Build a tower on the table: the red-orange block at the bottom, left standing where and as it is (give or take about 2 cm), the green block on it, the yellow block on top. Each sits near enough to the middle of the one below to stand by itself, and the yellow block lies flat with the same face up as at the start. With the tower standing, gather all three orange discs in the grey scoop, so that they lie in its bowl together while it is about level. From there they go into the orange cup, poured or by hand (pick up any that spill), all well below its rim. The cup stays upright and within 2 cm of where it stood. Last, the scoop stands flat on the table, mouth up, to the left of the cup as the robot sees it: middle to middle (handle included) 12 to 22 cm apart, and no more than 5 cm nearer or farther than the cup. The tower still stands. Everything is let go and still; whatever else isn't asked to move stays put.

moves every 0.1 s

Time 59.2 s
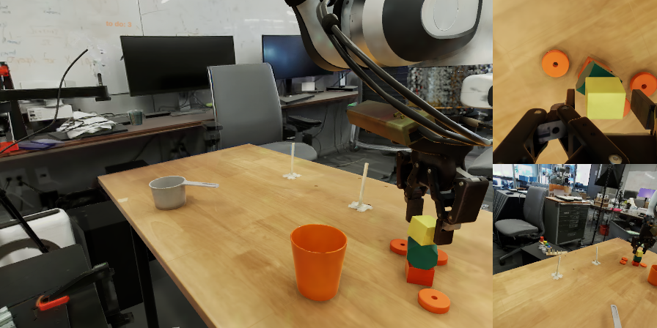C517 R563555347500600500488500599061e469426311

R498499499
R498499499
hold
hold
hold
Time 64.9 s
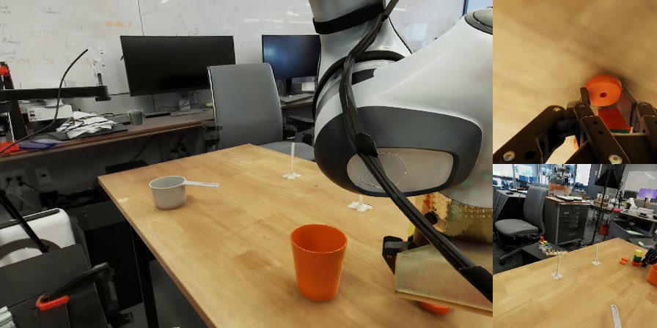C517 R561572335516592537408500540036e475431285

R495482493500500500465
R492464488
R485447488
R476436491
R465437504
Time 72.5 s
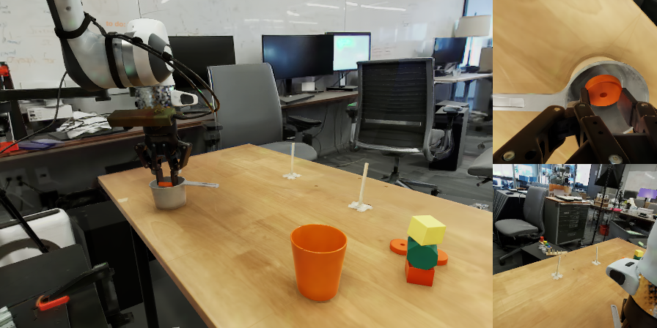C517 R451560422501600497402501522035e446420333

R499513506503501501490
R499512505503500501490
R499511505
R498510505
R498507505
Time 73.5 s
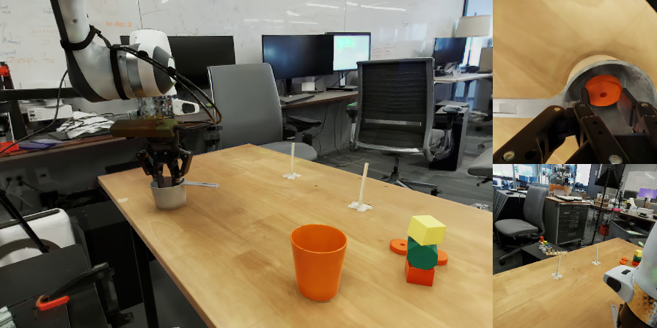C517 R451565423500600499402500522035e448422335

hold
hold
hold
R500500499500500500514
R500500499500500500507
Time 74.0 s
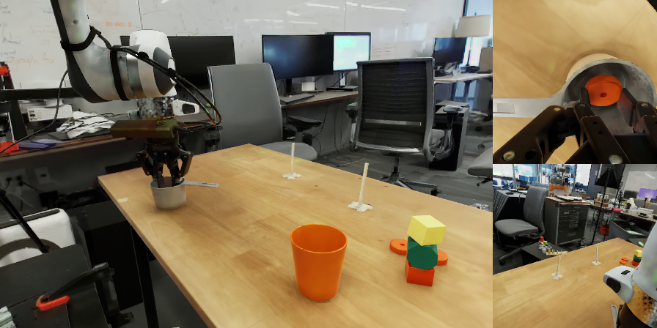C517 R451565424500600500402500522035e448422335

R500500499500500500507
R500499499
hold
hold
R500475499
R500452499
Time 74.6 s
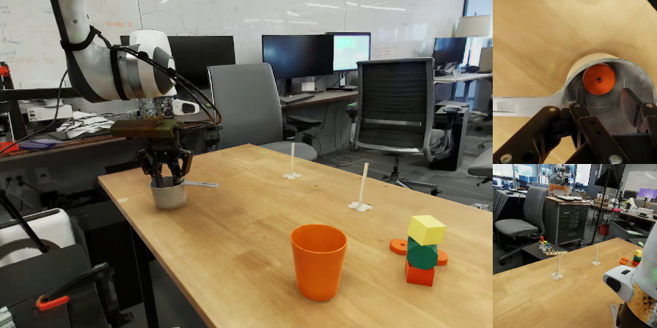C517 R451565424500600500402500522042e448422335

R513450491500499500505
R528457480498496499505
R526473477498496499500
R529486471497495500500
R529493470497494501500
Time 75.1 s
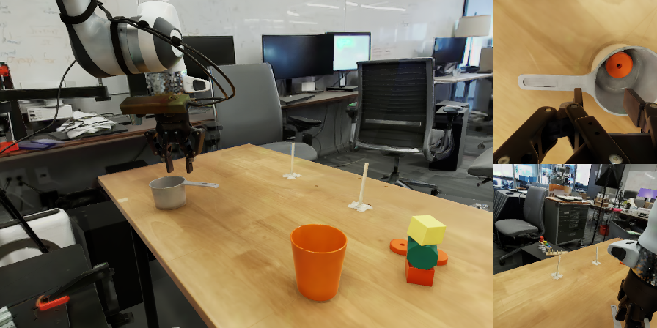C517 R461553422502600501402501520047e444416327

R520494475498495502500
R524493474498495502508
R528492473498494502508
R521491477498495501506
R525491475498494501500
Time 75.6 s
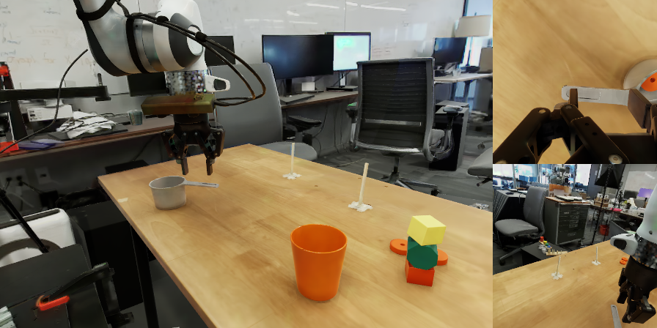C517 R471553416501600501401501516055e446416324

R528492473498494501500
R521492477498495501500
R526493475498495501508
R529493473498494501508
R521493477499495502506
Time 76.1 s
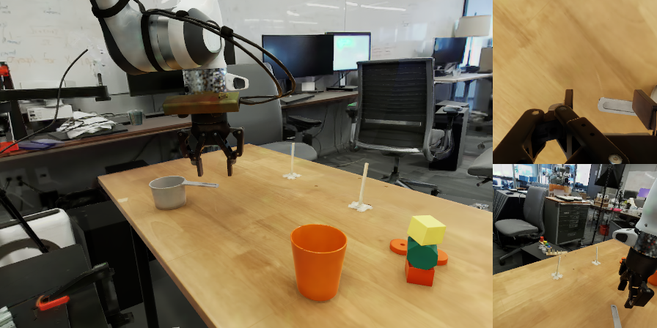C517 R483552410502600501400502510064e448416321

R526493476499495502504
R529493475499494502500
R522493480499495501500
R526493479499495501505
R530493479499494502505
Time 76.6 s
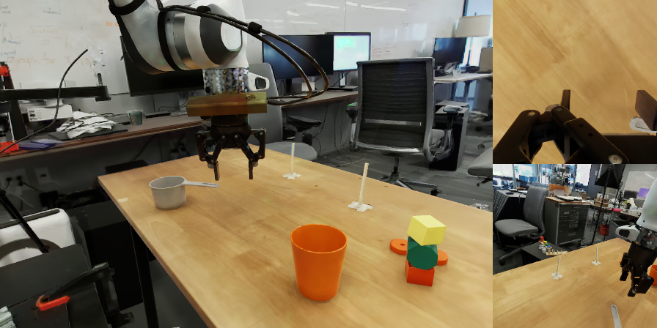C517 R494553403502600500400502505071e450416318

R524493484499495502500
R529494482499495502500
R531495481499494502500
R523496486499495503500
R527497484499494503506
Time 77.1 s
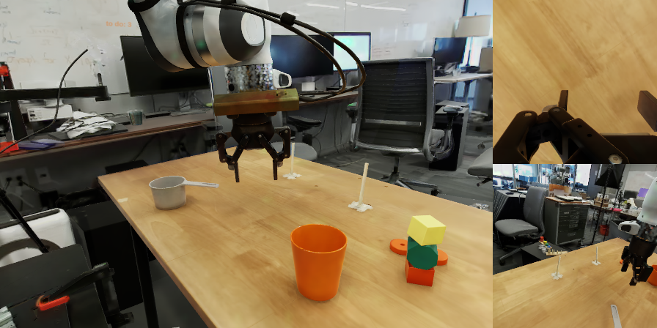C517 R505552396503600500400503500073e452416316

R531499483499494503506
R524500488500495503505
R529501486500494504500
R532502484500493504500
R526502488500494504500
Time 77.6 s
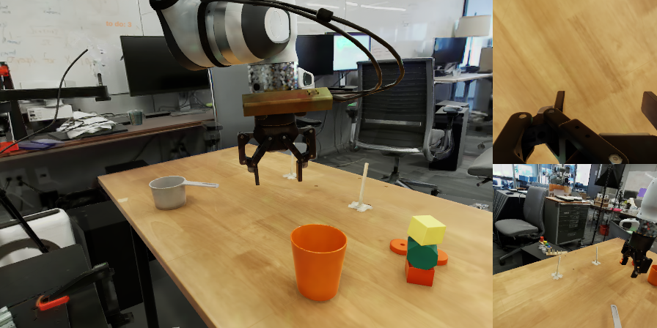C517 R516552390503600500400503495079e455417314

R530503486500494503500
R533504485499494503500
R525502489499495503500
R530503486499494503500
R534504484499493503500
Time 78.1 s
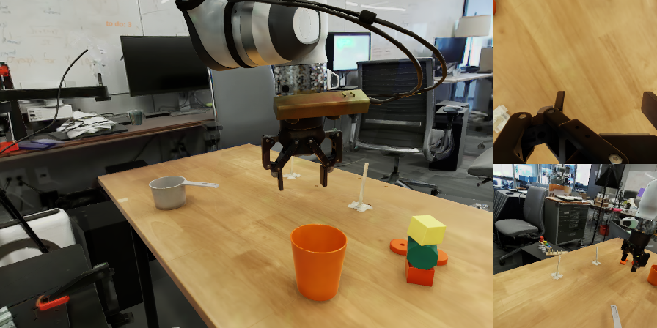C517 R527553385502600500400502491079e460420312

R528503487499494503500
R532505485500494503500
R536506484500493502500
R528505488500493502500
R532506485499493502500
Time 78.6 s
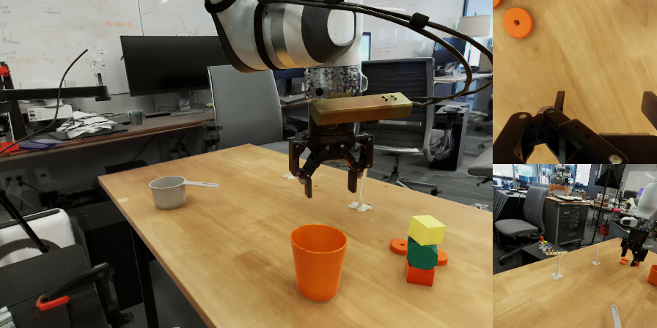C517 R537554379502600500401502486079e465423310

R535507484499493503500
R528505488499494503500
R532507486500494503500
R535509484500493502500
R528508488500494502500
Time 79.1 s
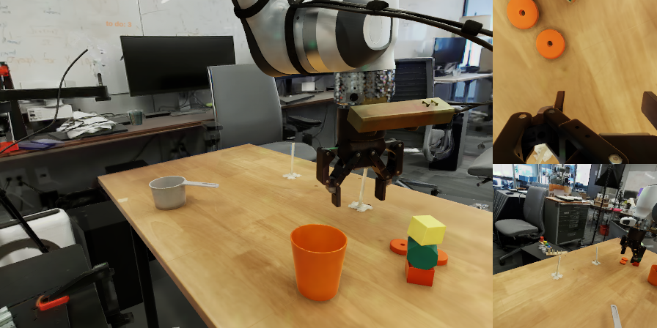C517 R548556374502600500402502481079e470427308

R531510486500494503500
R534513485500493503500
R528510489500494503500
R529515488500494502500
R527517489500494502500
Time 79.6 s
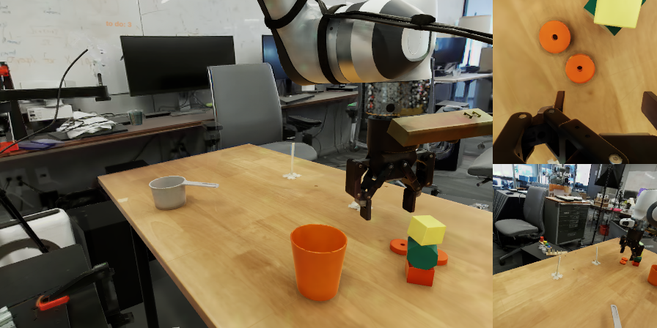C517 R559560368502600500403502476079e476433307

R525517490500494502500
R518519493500495503500
R511520497500496503500
R506519499500497503500
R504517501500497502500
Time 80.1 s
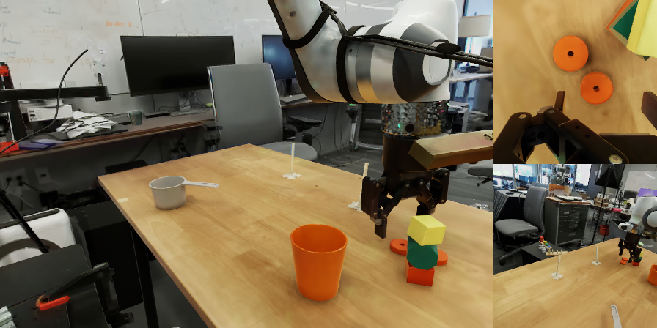C517 R564567366501600500404501473079e481439307

R504513501500497501500
R504511501
R505510502
R505510502
R505510503
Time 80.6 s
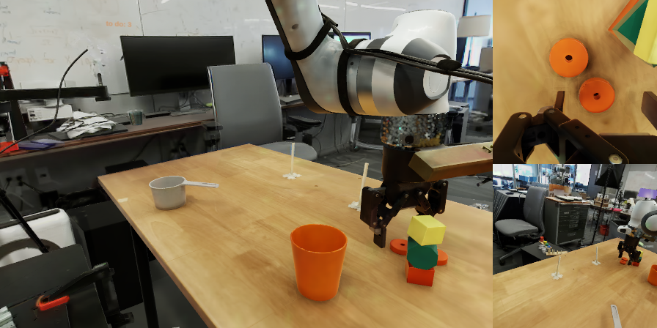C517 R563571365500600499404500472079e482441307

R505508503
R505505503
R505503502
R505501502
R505501502
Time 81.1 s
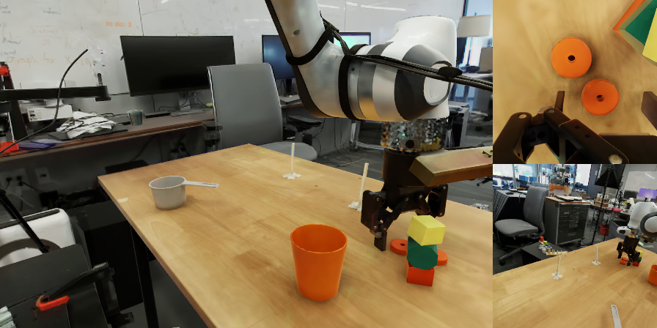C517 R564573366501600499404500472079e483442307

R503501501
hold
hold
hold
hold
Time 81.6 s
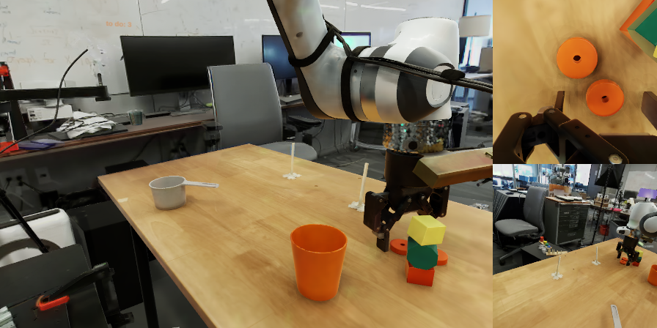C517 R565573366501600500404501470079e483443308

hold
hold
R499499500500501501460
R499500500500501501460
R499500500500501501460
R498500500500501501460
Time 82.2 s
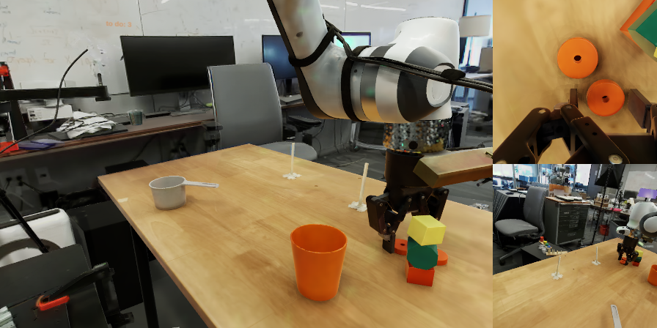C517 R565573366501600500404501470055e483443308

R498500500500500501460
R498500500500500501460
R498500500500500501465
R498500500500500501465
R499482500500500501465
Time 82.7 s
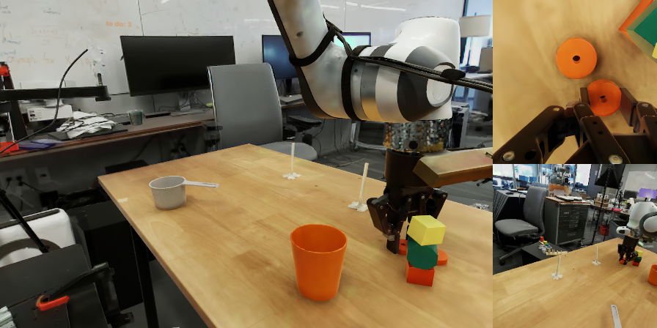C517 R565573366500600500404500471036e483443308

R499465500
R488459506
R475457512
R474468509
R464476509
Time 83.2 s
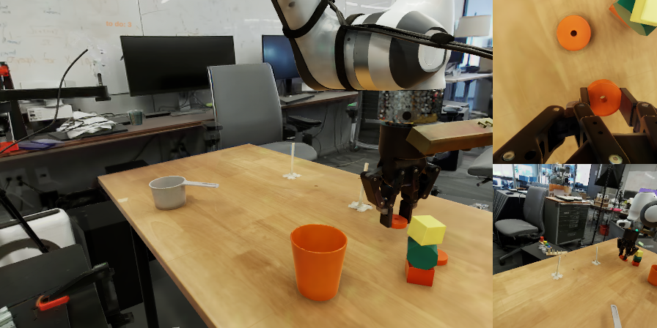C517 R562562371499600501405499470036e479438308

R458481508
R464485504
R461484507
R458484510500502498490
R466486507500502497490
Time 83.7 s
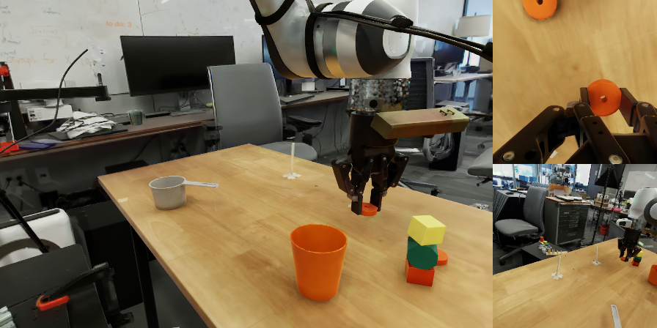C517 R550559376497600500405497469036e474432309

R462486509500502497490
R459486510500502497490
R467488507500502497490
R463488509500502497490
R461488511500502497490
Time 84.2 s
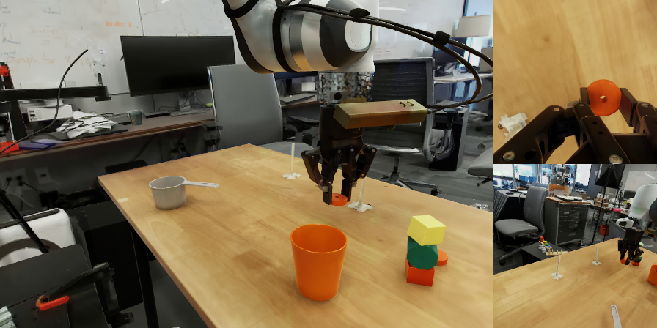C517 R539556381497600499405497469036e469427311

R468490507501502497490
R464489509501502497490
R461489510500502497490
R468491506500502497490
R464490509500502497490
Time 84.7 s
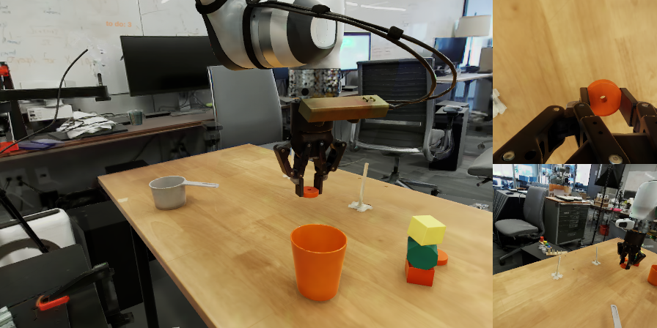C517 R528554387497600499405497469036e464423313

R461490511501502497490
R469491507501502497490
R465491508501502496490
R462492510500502496490
R469493506500502496490
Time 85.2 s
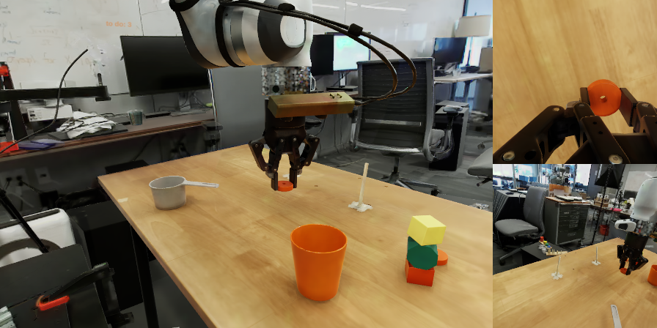C517 R517553392497600499405497469036e460420315

R465492508500502497490
R463492510501502497490
R471493506501502497490
R467493508501502496490
R463493510501502496490
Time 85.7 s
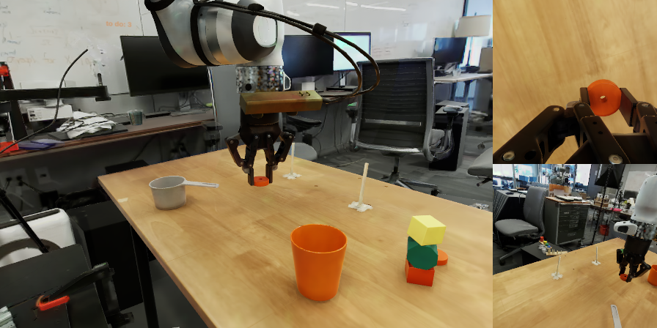C517 R505552399497600499405497469036e455418317

R470494506501502497490
R466494508501502497490
R464494510501502497490
R472494506501502497490
R467494509501502496490
